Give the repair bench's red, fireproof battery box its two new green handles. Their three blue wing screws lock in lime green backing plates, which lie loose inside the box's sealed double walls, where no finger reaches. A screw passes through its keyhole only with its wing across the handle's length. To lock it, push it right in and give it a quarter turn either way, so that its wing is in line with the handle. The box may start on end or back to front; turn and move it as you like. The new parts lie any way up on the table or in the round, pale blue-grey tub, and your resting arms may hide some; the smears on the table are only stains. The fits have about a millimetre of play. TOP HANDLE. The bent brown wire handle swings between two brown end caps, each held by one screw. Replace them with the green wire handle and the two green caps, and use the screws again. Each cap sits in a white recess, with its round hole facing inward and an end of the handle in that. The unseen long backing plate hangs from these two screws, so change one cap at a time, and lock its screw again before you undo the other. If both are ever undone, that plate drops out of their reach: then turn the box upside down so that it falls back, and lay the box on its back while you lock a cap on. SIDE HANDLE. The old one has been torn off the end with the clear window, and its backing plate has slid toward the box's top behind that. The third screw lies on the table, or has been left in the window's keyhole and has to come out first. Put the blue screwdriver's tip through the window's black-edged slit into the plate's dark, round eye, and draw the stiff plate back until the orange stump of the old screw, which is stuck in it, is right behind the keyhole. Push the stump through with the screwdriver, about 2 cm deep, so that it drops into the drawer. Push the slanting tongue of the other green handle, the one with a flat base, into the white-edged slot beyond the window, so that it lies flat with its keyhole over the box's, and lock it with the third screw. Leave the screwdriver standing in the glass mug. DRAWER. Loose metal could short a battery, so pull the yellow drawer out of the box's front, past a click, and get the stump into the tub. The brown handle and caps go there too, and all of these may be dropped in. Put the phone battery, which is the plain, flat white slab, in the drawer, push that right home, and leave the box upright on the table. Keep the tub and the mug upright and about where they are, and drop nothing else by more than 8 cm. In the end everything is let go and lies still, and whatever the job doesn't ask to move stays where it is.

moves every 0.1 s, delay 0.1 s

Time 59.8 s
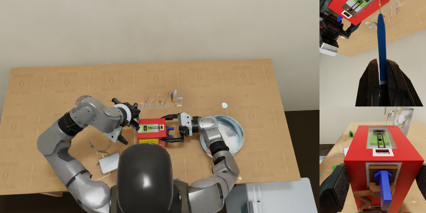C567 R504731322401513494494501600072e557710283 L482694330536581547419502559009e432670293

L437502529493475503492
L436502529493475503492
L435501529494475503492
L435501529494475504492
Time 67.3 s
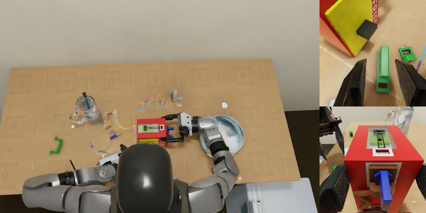C567 R504731322401513494494501600072e557710283 L486743296561565545556504417035e419691265

L503505492
L503502492
L504501491498501498500
L504501491498501498500
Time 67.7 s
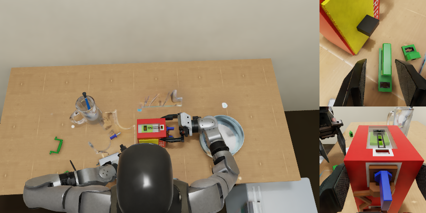C567 R504731322401513494494501600072e557710283 L486744296561565545556505417035e419692264

L503501491497501499500
L503500494
L503500495
L501500497
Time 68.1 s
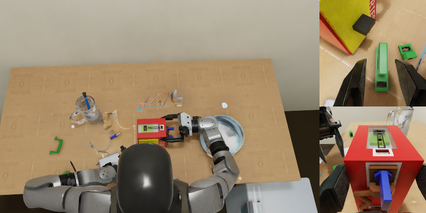C567 R504731322401513494494501600072e557710283 L487744295562565544555503417035e419692264

hold
hold
hold
hold
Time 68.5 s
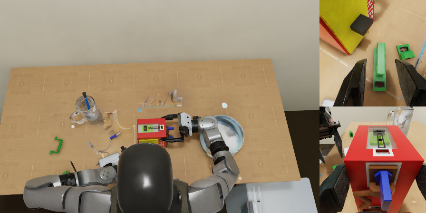C567 R504731322401513494494501600072e557710283 L487744294563565543555503417035e420693264

L504506501500501500493
L507512502499502499493
L508517504500502500495
L505518506
L504515505
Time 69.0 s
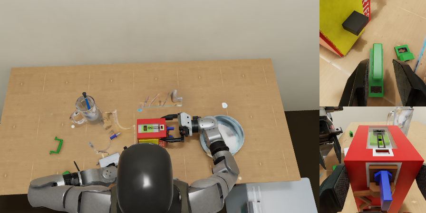C567 R504731322401513494494501600072e557710283 L490748295565564541554500416029e421697265

L501512504
L501509504
L502507503
L501504503
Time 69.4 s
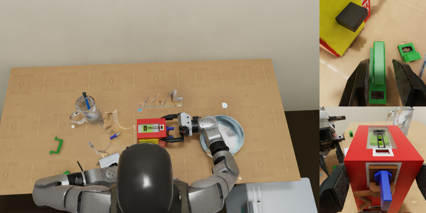C567 R504731322401513494494501600072e557710283 L491752295564565541553501416029e423700266

L500502502
hold
hold
L500500502500500500472
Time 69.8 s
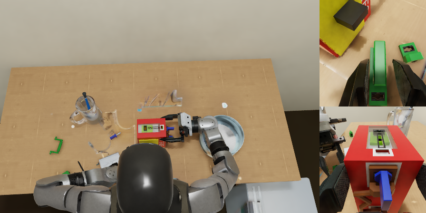C567 R504731322401513494494501600072e557710283 L491752295564565541553501415029e423700266

L500500502500500500472
L500500501500500500486
L500500502501500500486
L500500502501500500486
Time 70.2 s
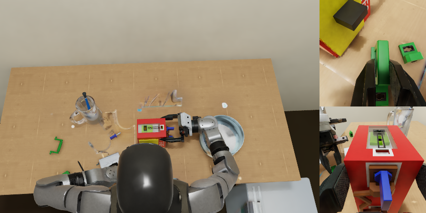C567 R504731322401513494494501600072e557710283 L491752295564565541553501415015e423700266

hold
hold
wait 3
L500490500
L500480500
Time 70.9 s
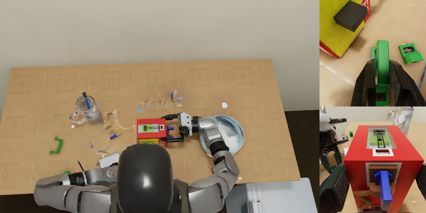C567 R504731322401513494494501600072e557710283 L491752296563565542553502415015e422699267

L502457498
L503442497
L504432497497502497490
L506455493496502496490
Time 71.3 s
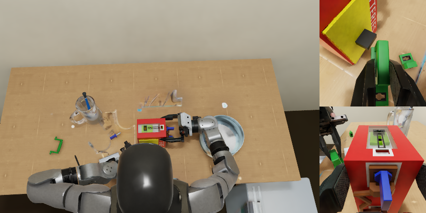C567 R504731322401513494494501600072e557710283 L490734299563564543553505415015e420689270

L505480490496501497490e502461521
L504496488496499499490e507469524
L498480494493501497490
L497489487488500497490
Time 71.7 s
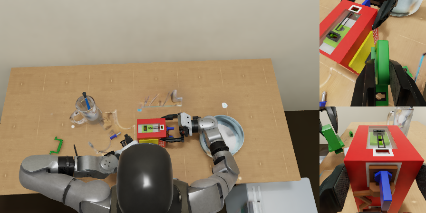C567 R504731322401513494494501600072e557710283 L491725300566562542549507413014e422674278

L499493489491498498490e522455524
L502506483491498499490e522473528
L492509491493495501490
L491509495494494500490
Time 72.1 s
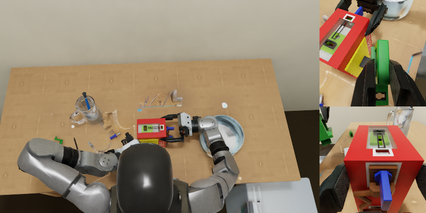C567 R504731322401513494494501600072e557710283 L491723298567563539550501413014e427662283

L499501498
hold
hold
hold
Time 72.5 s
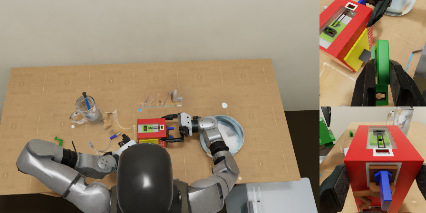C567 R504731322401513494494501600072e557710283 L491723298566564540551500414014e427661283

L504492505498503502490
L507484510497506505490
L512478522493512512490
L514476532490516518490e533460507
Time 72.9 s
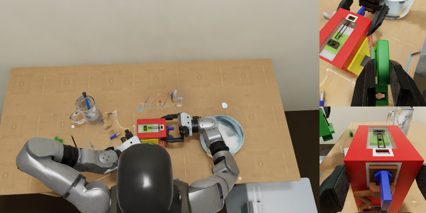C567 R504731322401513494494501600072e557710283 L494718301567568531542501409014e432655285

L518480543488519522490e546470518
L522483548487520521490
L524481547491519518490
L520476546495514513490
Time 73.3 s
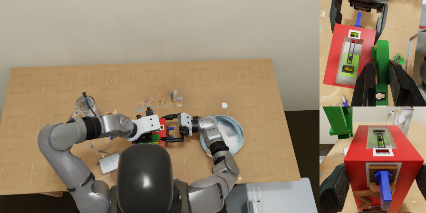C567 R504731322401513494494501600072e557710283 L500714313548588500514492401014e448647292

L512486533499507506490e523510514
L506498523501502502490e505515512
L503502513
L504499511504499499490
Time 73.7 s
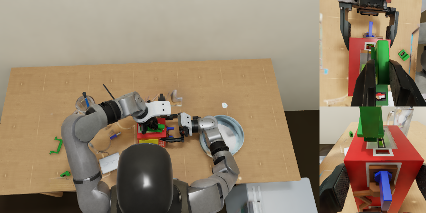C567 R504731322401513494494501600072e557710283 L502715320541591492507488401014e456649297

L504496508503499498490
L503495508503498498490
L503494507503499498490
L503493507503499498490
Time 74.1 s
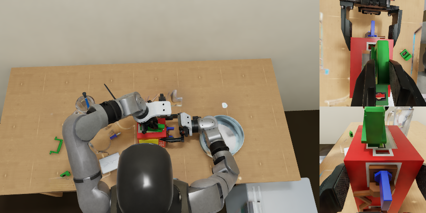C567 R504731322401513494494501600072e557710283 L502715320541591493507489401014e457650298

L503493507502499498490
L503493507503499498490
L503494507502499498490
L502496504
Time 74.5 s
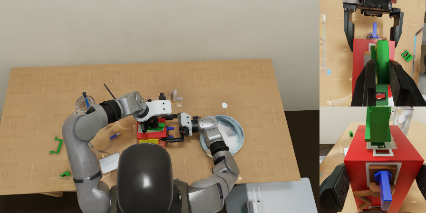C567 R504731322401513494494501600072e557710283 L502714321542590494507490401014e456650298

L501497503
hold
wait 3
L502501501500500502490
L504503501500500504490
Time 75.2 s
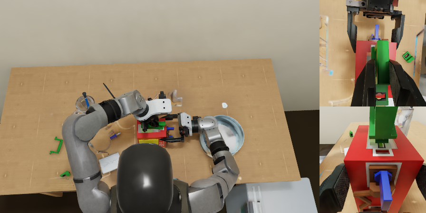C567 R504731322401513494494501600072e557710283 L503714322543590495507491401014e457650298

L503504501501500504490
L501504501
L500503500
L500502500e498505503
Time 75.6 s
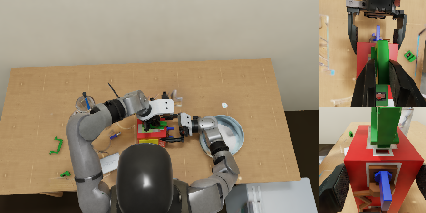C567 R504731322401513494494501600072e557710283 L503715322540592496507493401014e459650298

L500502499e497505503
L499502500
hold
hold
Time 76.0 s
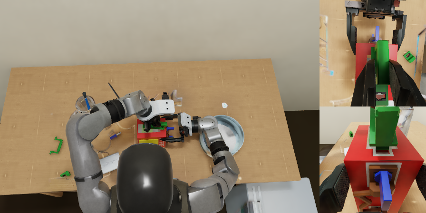C567 R504731322401513494494501600072e557710283 L504715322540592495507492401014e458651299

hold
L499502500
L500502500
L500502500
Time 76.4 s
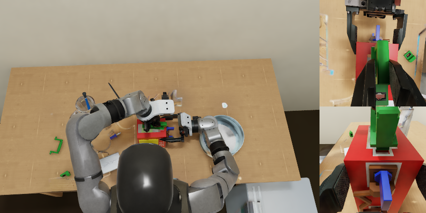C567 R504731322401513494494501600072e557710283 L503715322539592495507492401014e458651299

L500502500
L500503500
L501504500
L502505500e498508504
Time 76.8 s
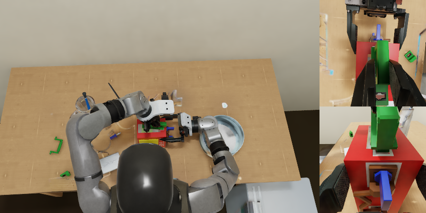C567 R504731322401513494494501600072e557710283 L503716322539592496508492401014e458652299

L502505500e498509505
L502503500
L501501500
hold
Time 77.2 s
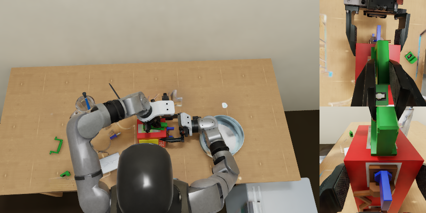C567 R504731322401513494494501600072e557710283 L504717322540592495507492401014e457654300

hold
L499501499500500497490
L499501499500500494490
L499501499500500491490
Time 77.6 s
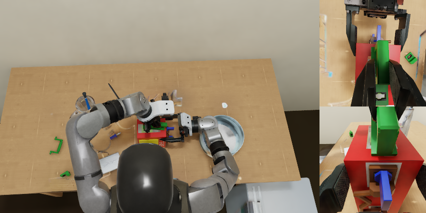C567 R504731322401513494494501600072e557710283 L504717322543590495508491401014e455655300

L500501499500501491490
L500501499501501491490
L500501499501501491490
L501501499501501490490
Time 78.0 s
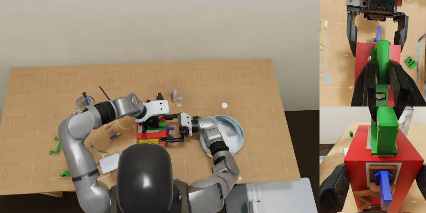C567 R504731322401513494494501600072e557710283 L503718322553585496508490401014e450657300

L501502499501501490490
L501502498501501490490
L501502498502501490490
L501502499501501491490
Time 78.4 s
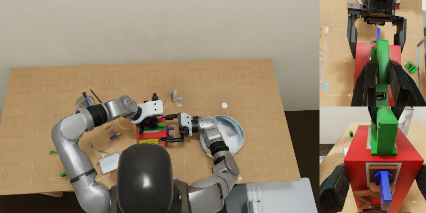C567 R504731322401513494494501600072e557710283 L502719322563578496507490401014e445661299

L501503499501501491490
L501502499501501495490e492511499
L501501499
L501501499
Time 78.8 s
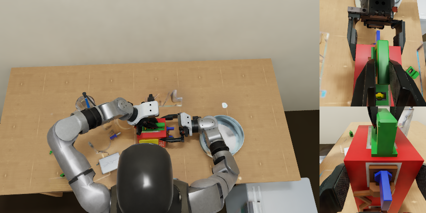C567 R504731322401513494494501600072e557710283 L502719322568573497505490401014e442663298

L502501499
L502501499
L502501499
L501501499
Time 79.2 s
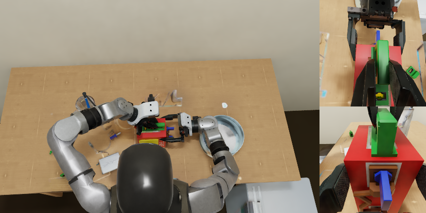C567 R504731322401513494494501600072e557710283 L502719322568573497505491401014e441664298

L501501499
L502501499500500500514
L501501499500500500514
L501501498500501499511
L502499497
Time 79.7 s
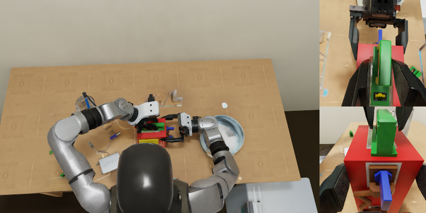C567 R504731322401513494494501600072e557710283 L502720323568574498506492401027e441664298

L502498497
L501498498
L501499499
L496490501
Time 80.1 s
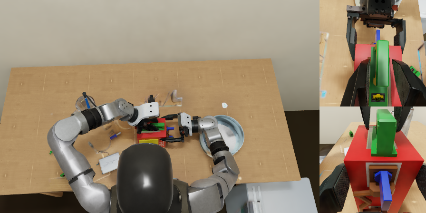C567 R504731322401513494494501600072e557710283 L502720322568573497505491401027e441664298

L492482501
L481479501501496499500
L473481498501493498500
L457486497503487494500
